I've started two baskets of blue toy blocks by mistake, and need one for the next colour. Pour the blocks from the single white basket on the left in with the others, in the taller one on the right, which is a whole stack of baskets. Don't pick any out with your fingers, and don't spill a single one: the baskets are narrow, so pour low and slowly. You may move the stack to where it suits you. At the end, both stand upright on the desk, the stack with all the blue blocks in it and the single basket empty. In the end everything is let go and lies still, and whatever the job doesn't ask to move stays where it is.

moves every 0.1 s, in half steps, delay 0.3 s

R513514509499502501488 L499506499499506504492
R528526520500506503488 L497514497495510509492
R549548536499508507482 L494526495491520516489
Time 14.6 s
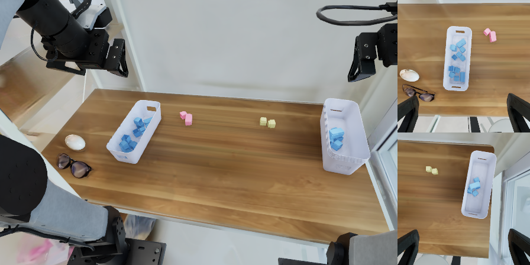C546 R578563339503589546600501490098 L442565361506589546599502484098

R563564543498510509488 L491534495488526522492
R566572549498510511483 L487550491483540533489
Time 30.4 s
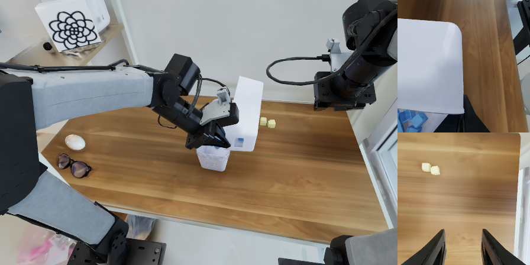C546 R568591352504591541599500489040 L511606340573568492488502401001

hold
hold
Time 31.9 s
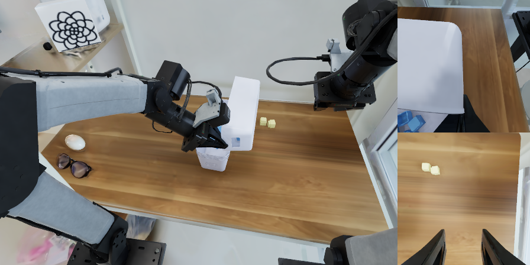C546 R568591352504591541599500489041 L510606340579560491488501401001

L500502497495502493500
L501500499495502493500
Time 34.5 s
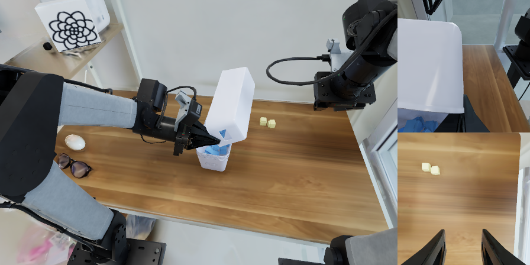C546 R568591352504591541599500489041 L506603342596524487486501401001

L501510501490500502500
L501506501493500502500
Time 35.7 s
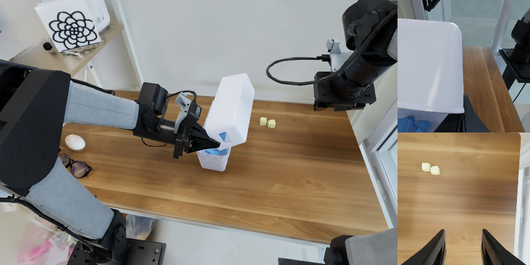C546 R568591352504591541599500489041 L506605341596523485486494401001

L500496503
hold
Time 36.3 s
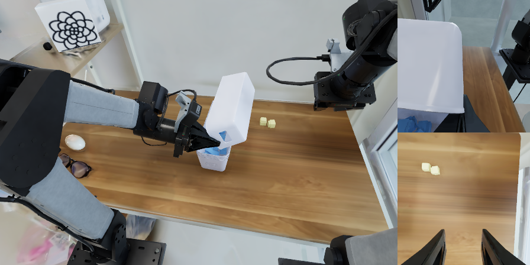C546 R568591352504591541599500489041 L506604341596523485486494401001

L499452501509500514500
L482442511523498531500
L467446519536500546500
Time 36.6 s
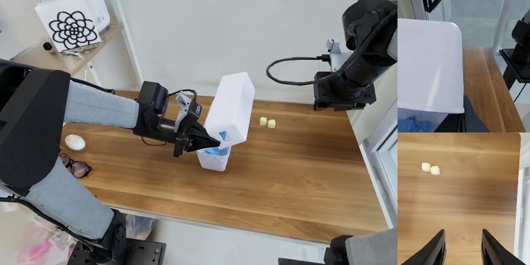C546 R568591352504591541599500489041 L506604341596523484486493401001

L449468527544500561500
L434488535548502573500
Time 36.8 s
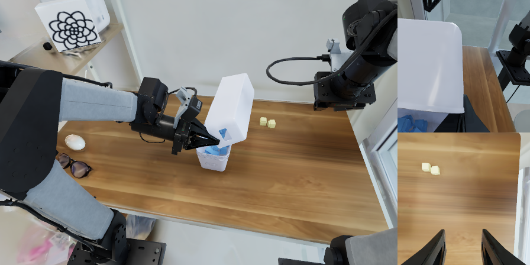C546 R568591352504591541599500489041 L505600340595527483486488402001

L421500537547502580500
L414502536543500584500
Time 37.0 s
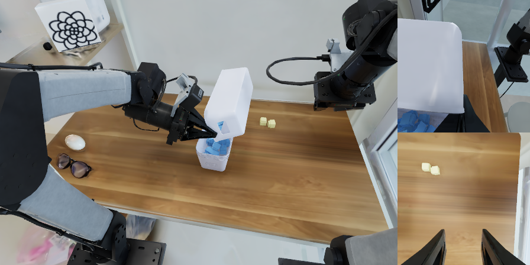C546 R568591352504591541599500489041 L503594340591539484487490401001

L407506535538498586500
L403508533536498589500
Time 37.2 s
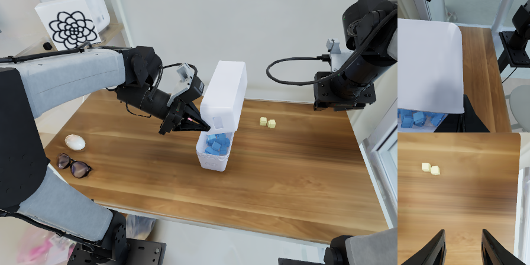C546 R568591352504591541599500489041 L499592342583555487487496401001

L394512531533498589500
L388518528532496590500
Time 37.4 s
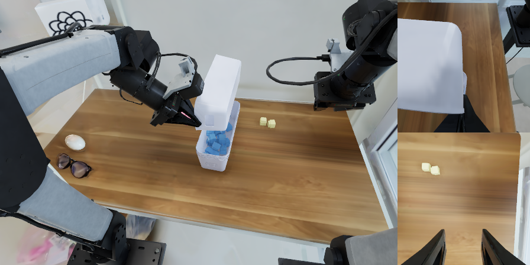C546 R568591352504591541599500489041 L493591345570571493487503401001

L374532526529496593500
L362540524527496592500
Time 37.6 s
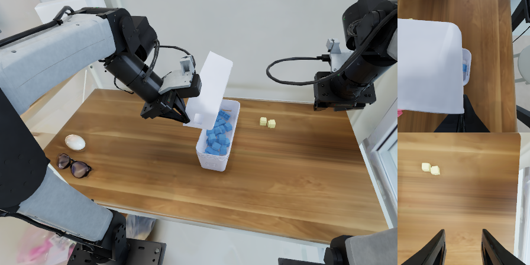C546 R568591352504591541599500489041 L486590347554584499486508401001

L348550519526494594500
L336562509525494595500
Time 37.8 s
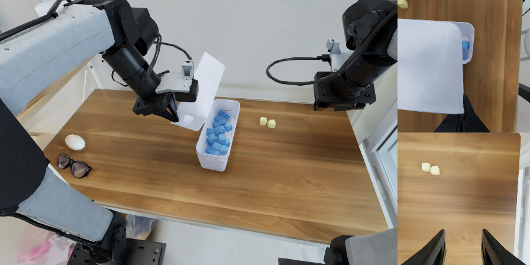C546 R568591352504591541599500489041 L479592349536593505485511402001

L329570507522494598500
L326566505519494598500
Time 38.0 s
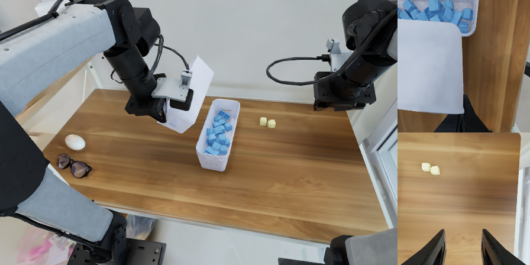C546 R568591352504591541599500489041 L470594351516598512483514403001

L326562502518494597500
L329560499518494594500
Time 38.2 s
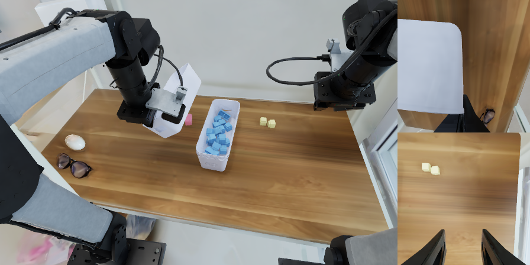C546 R568591352504591541599500489041 L460600353496598518480517404001

L366560490511494574500
L404562481502494558500
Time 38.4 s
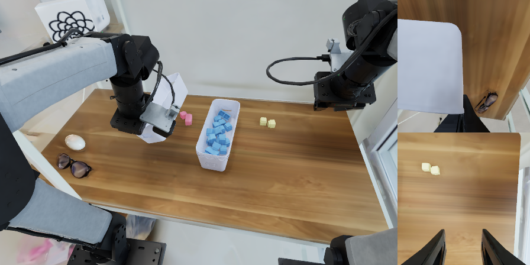C546 R568591352504591541599500489041 L450606355476594524477519404001

L439556478499496540500
L458556478496494529500
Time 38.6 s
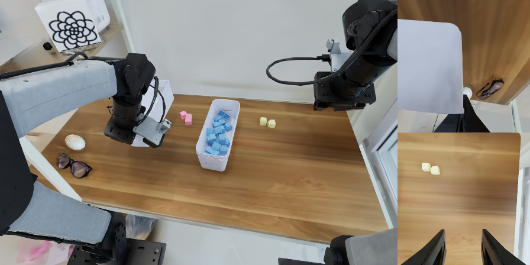C546 R568591352504591541599500489041 L439613357459586530475521405001

L466546475494494522500
L472540477495494517500
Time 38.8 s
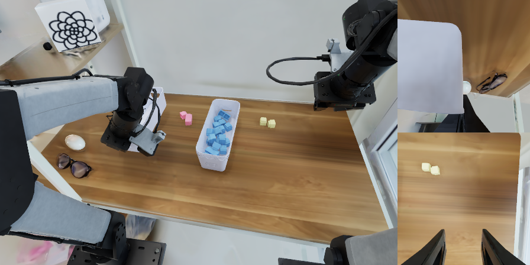C546 R568591352504591541599500489041 L434617357451581532472520406001

L475526477497494516500
L475516477495494514500
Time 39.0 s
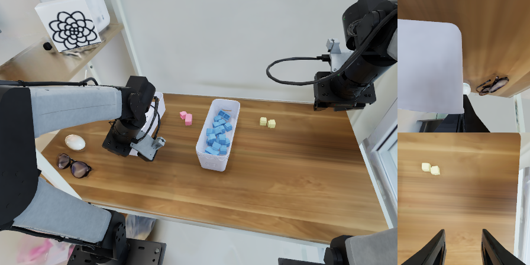C546 R568591352504591541599500489041 L432621357448579532471519406001

L476512476495494514540
L476512476495494514540
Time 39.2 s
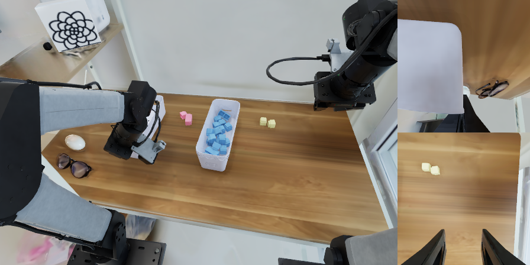C546 R568591352504591541599500489041 L432623357447579532471519406001

L476512476495494514523
L476514476495494514500
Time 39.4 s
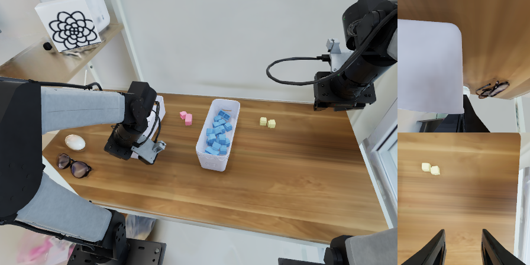C546 R568591352504591541599500489041 L432624357447578532471519406009

L481510480496494510500
L487502491499496507500
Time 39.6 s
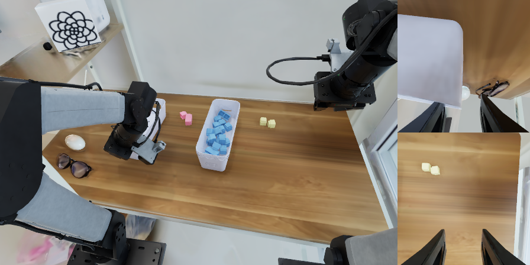C546 R568591352504591541599500489041 L432624357446578532471519406040

L493500496
L496480496
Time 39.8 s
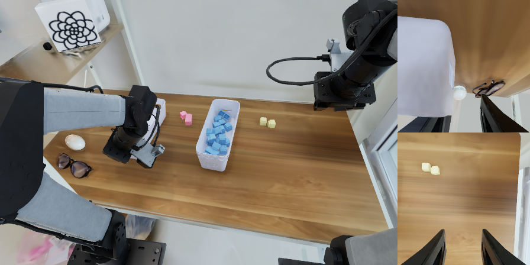C546 R568591352504591541599500489041 L430625355444577530471516406040

L497460494
L498430496
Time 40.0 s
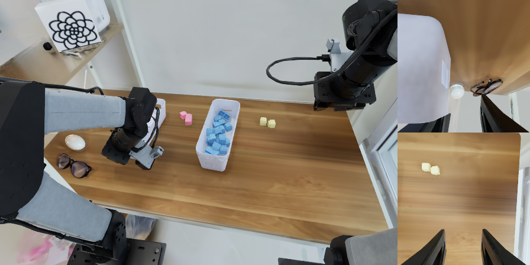C546 R568591352504591541599500489041 L429625354442576529472515405040

L503400511510500495500
L511376518512502478500
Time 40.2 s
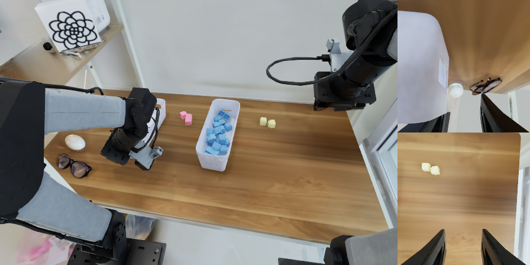C546 R568591352504591541599500489041 L429625353441576528472513405040

L518368513507504463500
L526388513505508453500
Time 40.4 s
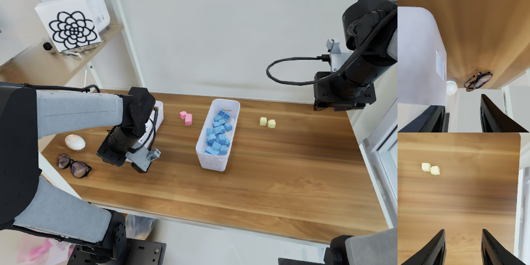C546 R568591352504591541599500489041 L428621350440576524472509404040

L535414515500512449500
L535452512499514462500
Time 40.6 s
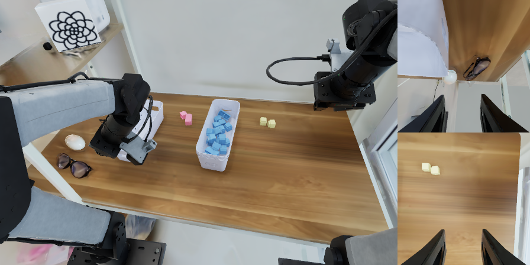C546 R568591352504591541599500489041 L427612350442578523474509404040

L533474514503514473500
L526488510502512483500
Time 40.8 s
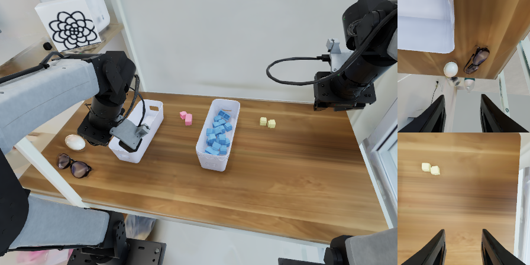C546 R568591352504591541599500489041 L427603350449583523477512404040

L520486507504508487500
L516484509504506490500
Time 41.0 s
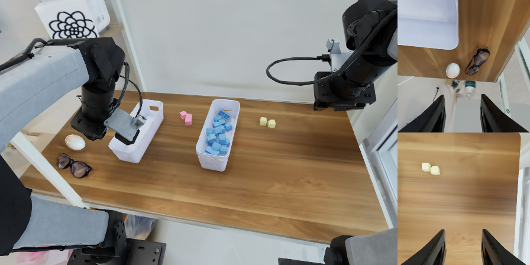C546 R568591352504591541599500489041 L428600350456587523476513404040

L515484508504506490500
L512484508504504493500
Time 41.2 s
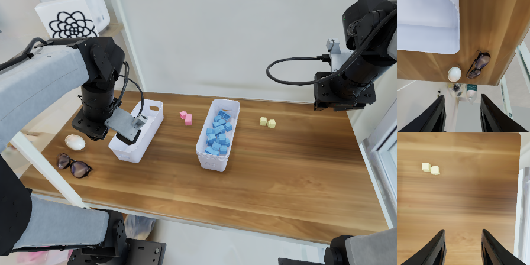C546 R568591352504591541599500489041 L429600350458588523475513404040

L507490504504504496500
L503494503
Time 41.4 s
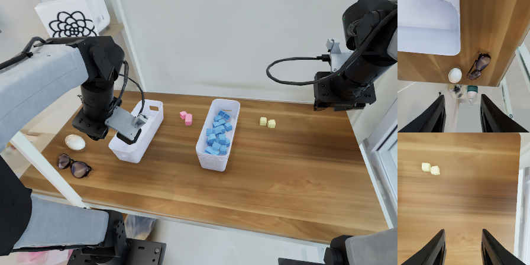C546 R568591352504591541599500489041 L430600351460589524474514404040

L501496501
hold
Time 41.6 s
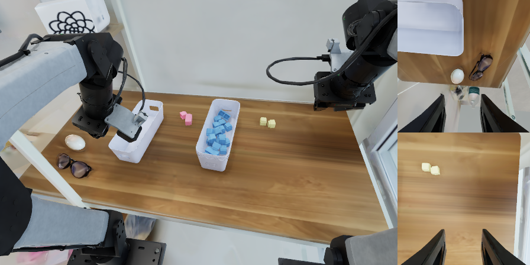C546 R568591352504591541599500489041 L431599351462589525473515405040

hold
hold
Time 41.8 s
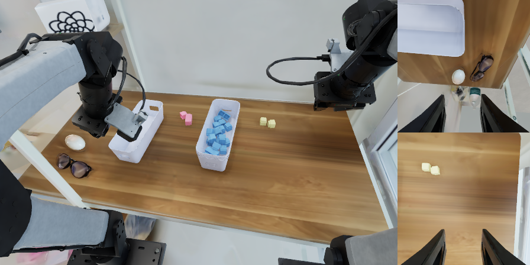C546 R568591352504591541599500489041 L431599351463589525473515405040

hold
hold
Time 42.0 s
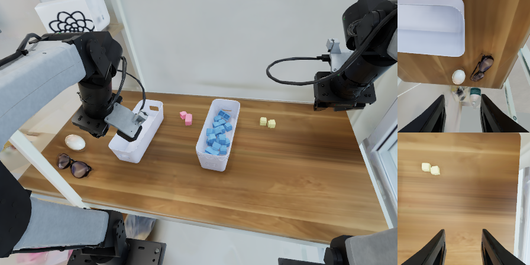C546 R568591352504591541599500489041 L431599351463589525473515405040

hold
hold
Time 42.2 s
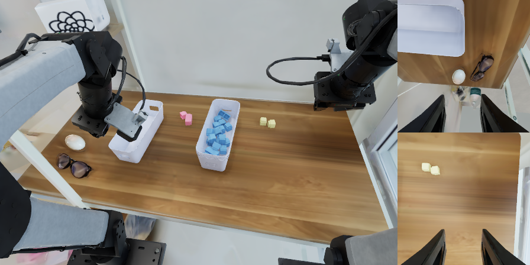C546 R568591352504591541599500489041 L431598351463589525473516405040

hold
hold
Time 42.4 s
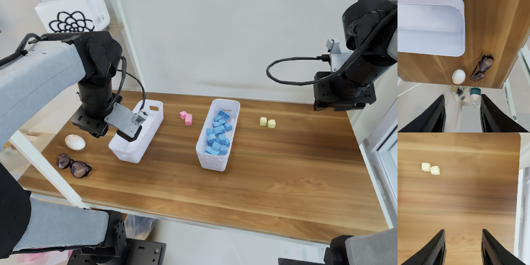C546 R568591352504591541599500489041 L431598351463589526473516405040

hold
hold
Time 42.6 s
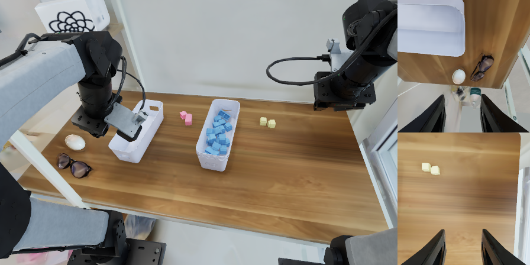C546 R568591352504591541599500489041 L431598351463589526473516405040

hold
hold
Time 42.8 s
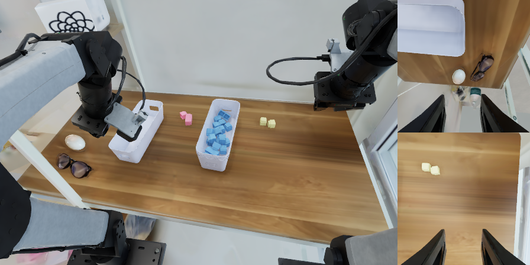C546 R568591352504591541599500489041 L431598351463589526473516405040

done
